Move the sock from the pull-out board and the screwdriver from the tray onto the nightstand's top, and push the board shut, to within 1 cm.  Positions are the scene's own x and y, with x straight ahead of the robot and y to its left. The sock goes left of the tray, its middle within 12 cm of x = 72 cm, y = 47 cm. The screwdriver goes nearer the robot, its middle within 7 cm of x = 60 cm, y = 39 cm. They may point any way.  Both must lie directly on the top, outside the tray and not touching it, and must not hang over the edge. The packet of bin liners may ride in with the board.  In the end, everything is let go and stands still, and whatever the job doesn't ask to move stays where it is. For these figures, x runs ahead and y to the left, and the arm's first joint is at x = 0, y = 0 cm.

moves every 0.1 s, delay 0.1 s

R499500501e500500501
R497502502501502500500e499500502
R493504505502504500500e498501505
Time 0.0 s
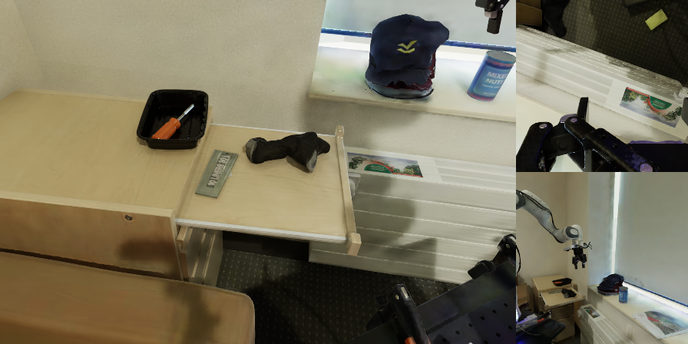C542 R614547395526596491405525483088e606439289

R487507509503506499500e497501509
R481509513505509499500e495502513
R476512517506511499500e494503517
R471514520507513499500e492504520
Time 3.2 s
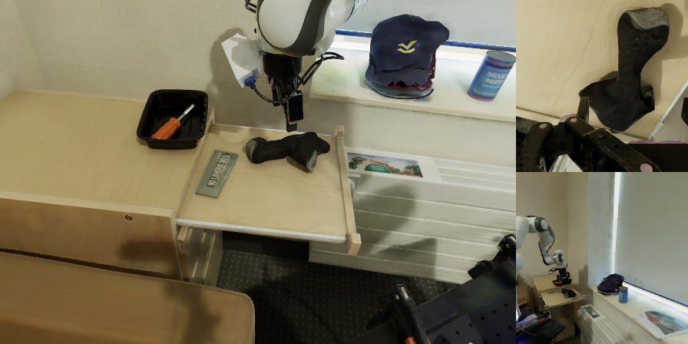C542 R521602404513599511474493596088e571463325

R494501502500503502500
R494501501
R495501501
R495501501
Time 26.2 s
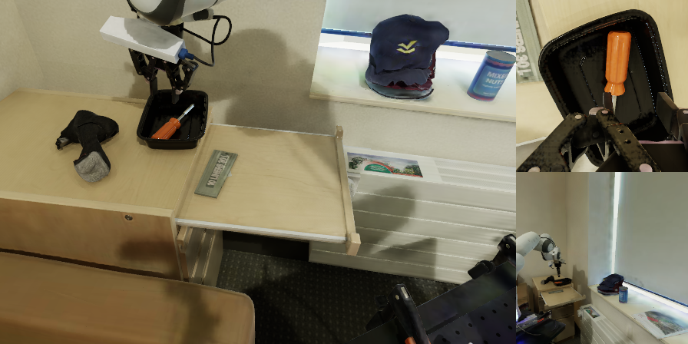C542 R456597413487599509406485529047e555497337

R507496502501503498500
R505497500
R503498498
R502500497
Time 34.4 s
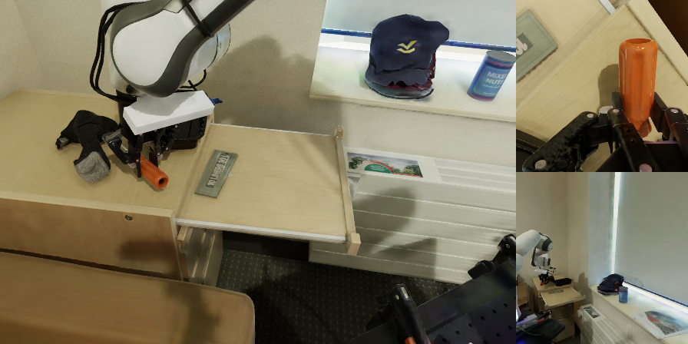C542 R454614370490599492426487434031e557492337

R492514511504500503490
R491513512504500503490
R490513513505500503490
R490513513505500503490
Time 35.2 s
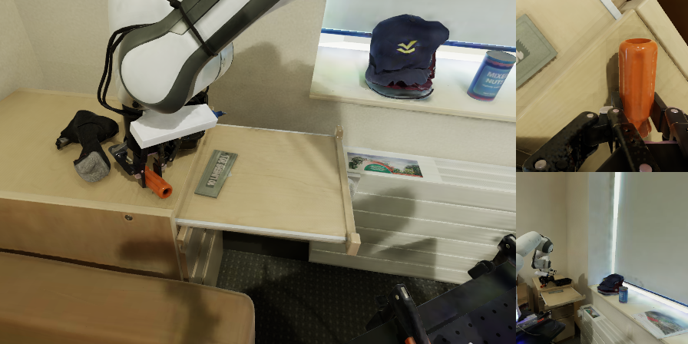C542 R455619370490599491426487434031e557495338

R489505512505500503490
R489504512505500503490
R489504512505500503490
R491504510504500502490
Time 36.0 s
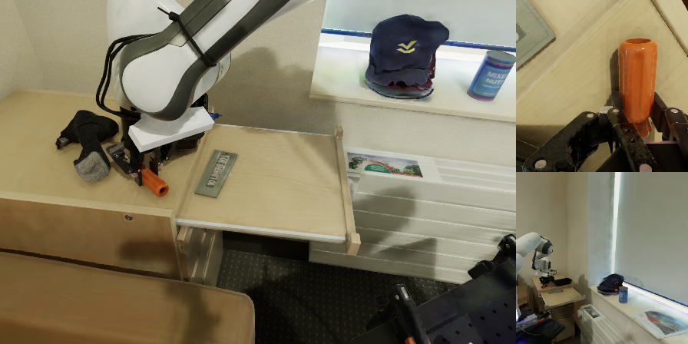C542 R452621373488599495427488432031e555497337

hold
R502499500
hold
hold
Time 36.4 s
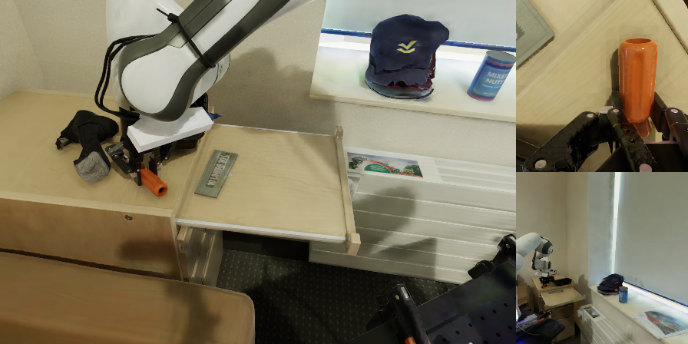C542 R451621373488599496427488433031e555497337

hold
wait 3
R501498499500500500521
R502497499500500500521
R502496499500500500521
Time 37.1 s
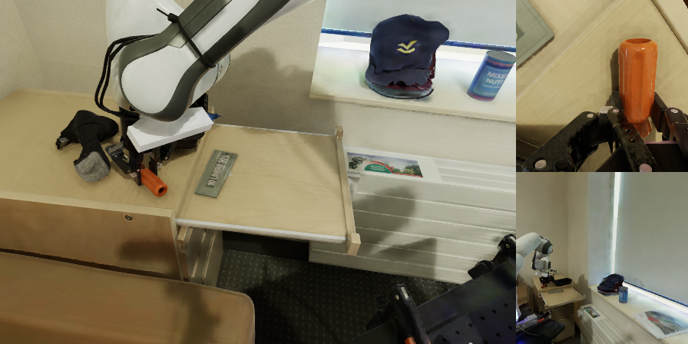C542 R451621373488599496427488433034e555497337

R502494499500500500515
R503484500500500500507
R505475499
R513465498
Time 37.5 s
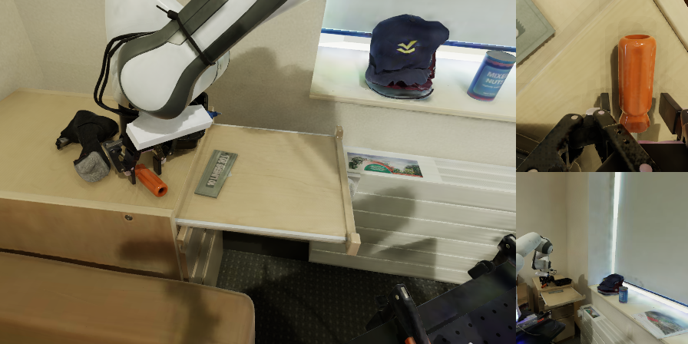C542 R451619374487599497427488433052e555496337

R523458496
R538465493498498499500
R549473491498497499500
R557485488499494499460
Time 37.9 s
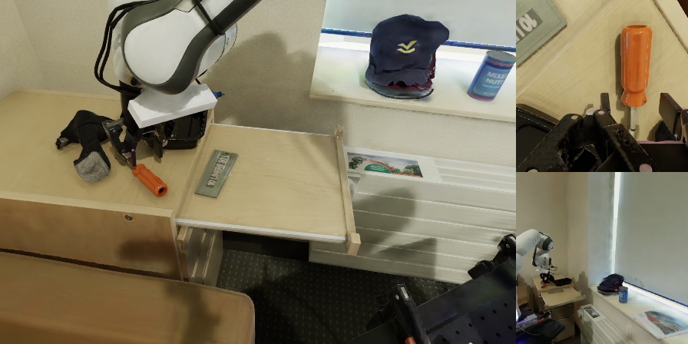C542 R454609376486599498427488433052e560489337

R558492487500491501460
R557498486501489502460
R556500486502488503460
R555501486502488503469
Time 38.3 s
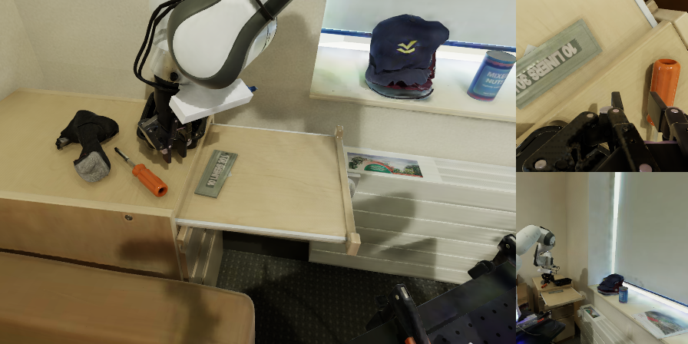C542 R469608376485599498430488429026e569480338

R554500486503488503478
R553500487503487503487
R552499488503487503500
R552499489503487503500
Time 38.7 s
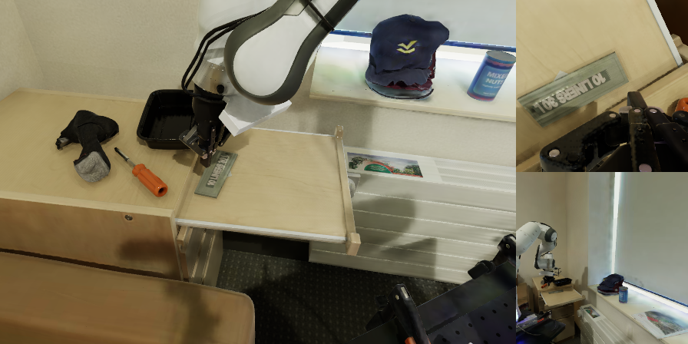C542 R483611375483598500438489423000e577474339

R551498489503487503500
R550498489504488503500
R549498490504488503500
R548499491504488503500
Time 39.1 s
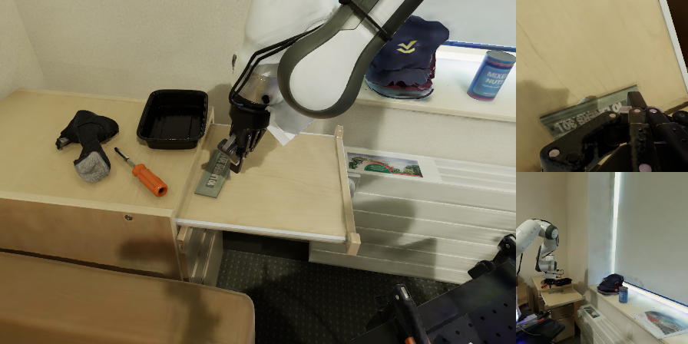C542 R498613374480598501446489416000e585470339

R549499492504487503500
R549500493504487503500
R549500494505488504500
R549500495505488504500
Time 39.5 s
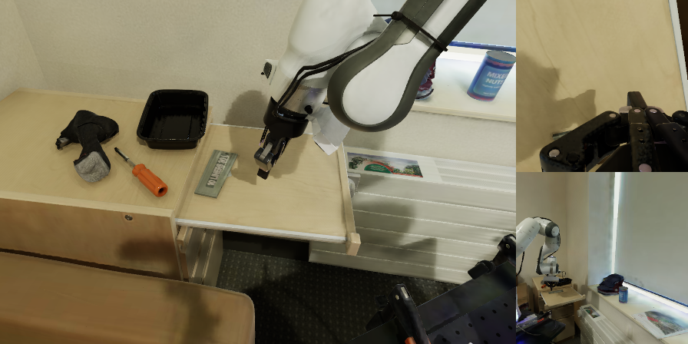C542 R512614372477597501455491411000e593467339

R548500494505488503500
R547499495505488503500
R546499495505488503500
R546499496505488503500
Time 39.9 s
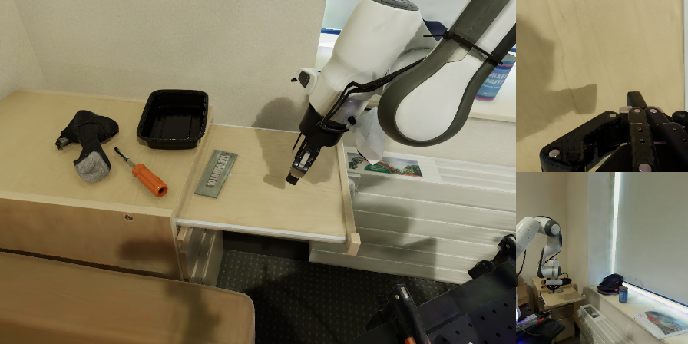C542 R526617371473596502464492407000e600466339

R546500496505487503500
R546500496505487503500
R546500497505488504500
R545500497505488504500
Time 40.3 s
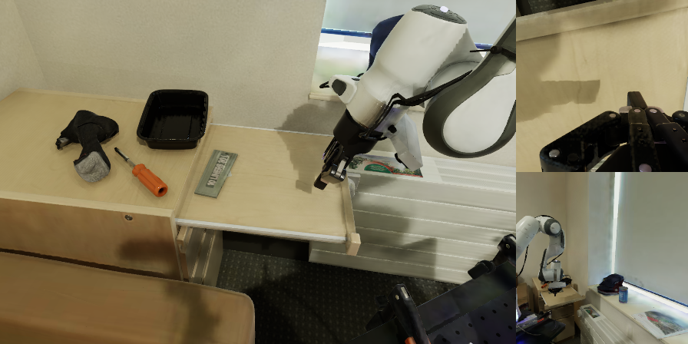C542 R540618370471596503474495404000e608466338

R545501497505488504500
R543503497504489504500
R542506497504490504500
R538513498503493504500
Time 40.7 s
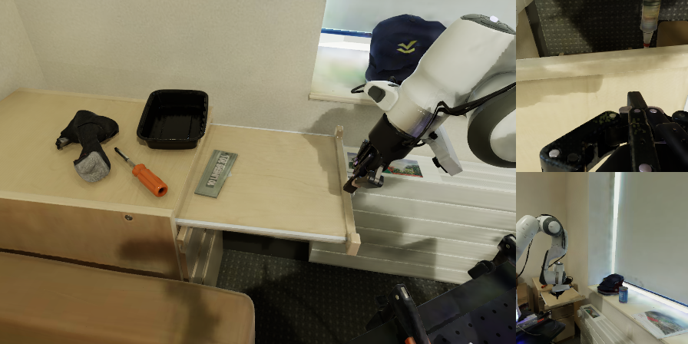C542 R556620370469595504483498401000e618466338

R533518498502494503500
R520516498501495503500
R509519500501496503500
R503522504502497503500
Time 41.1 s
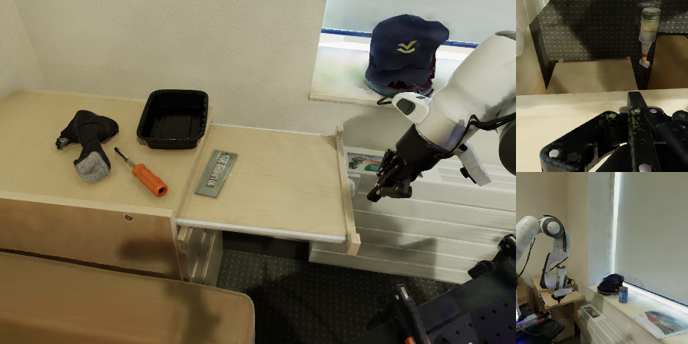C542 R567624368468595503486498401000e624469338

R501524506502497502500
R498523507502496501500e478520520
R494521508502497501500
R493518509502498501500
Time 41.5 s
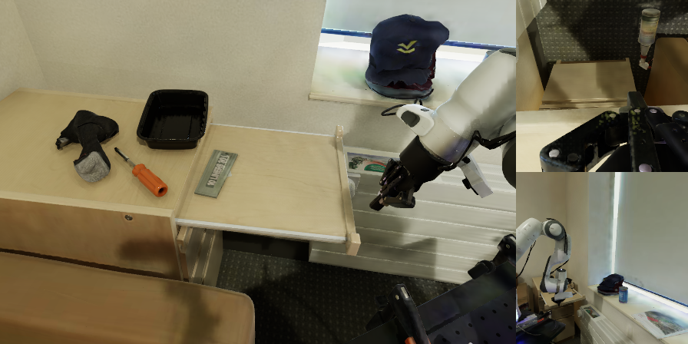C542 R569629367466594503487498401000e620473342

R494517508
R494516508
R494516508502497500500
R495515507
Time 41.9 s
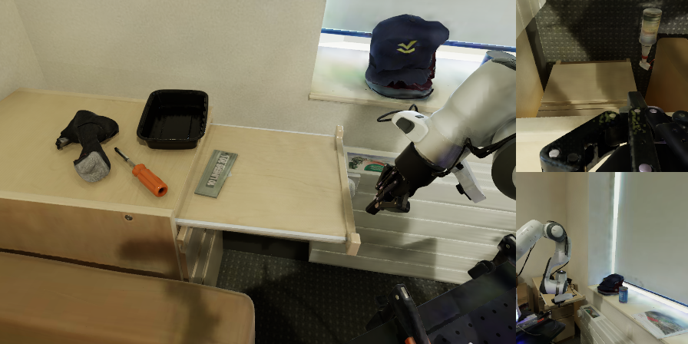C542 R568633368466594503487499401000e615475345

R495514507e496514509
R495511507e499512507
R496508506
R495506504
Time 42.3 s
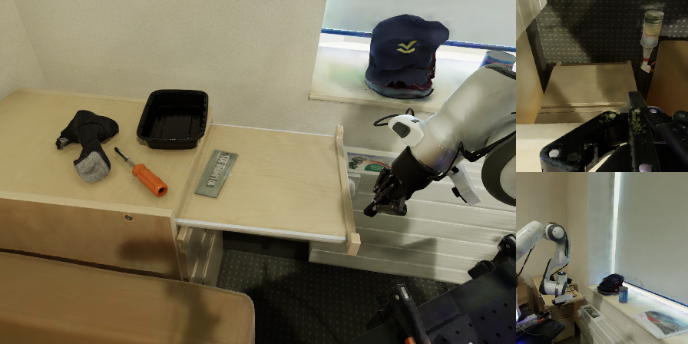C542 R568635368467594503487499401000e614477347

R495504505
R495504505
R494504505
R495504504
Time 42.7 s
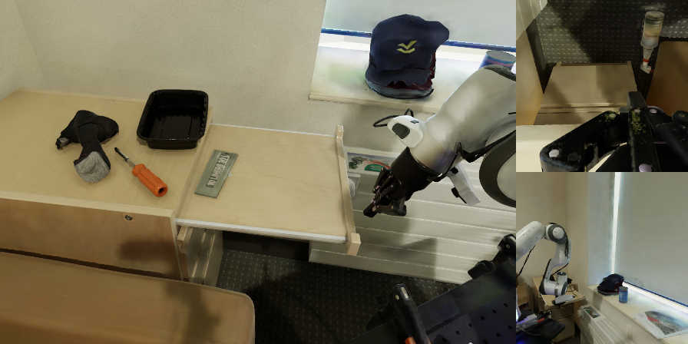C542 R568636369467594504488500401000e614478347

R496503503
R498502502
hold
hold
